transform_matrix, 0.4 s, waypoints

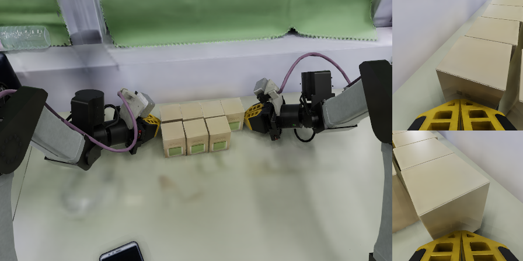R 445 -140 27, 33 87 -37, 93 -37 -3, 0. L 430 83 37, 50 -79 -35, -85 -53 -2, 0. Camera -132 10 693, 63 -3 -77, -5 -100 0
right matrix: 0.162 0.929 0.334 0.445 0.333 -0.370 0.867 -0.140 0.929 -0.030 -0.370 0.027; gripper: 0.000
left matrix: 0.173 -0.846 0.505 0.430 -0.309 -0.533 -0.788 0.083 0.935 -0.019 -0.353 0.037; gripper: 0.000

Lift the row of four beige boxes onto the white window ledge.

right matrix: 0.113 0.939 0.326 0.443 0.326 -0.345 0.880 -0.126 0.939 0.007 -0.344 0.051
left matrix: 0.158 -0.860 0.486 0.429 -0.288 -0.511 -0.810 0.068 0.944 -0.012 -0.328 0.052
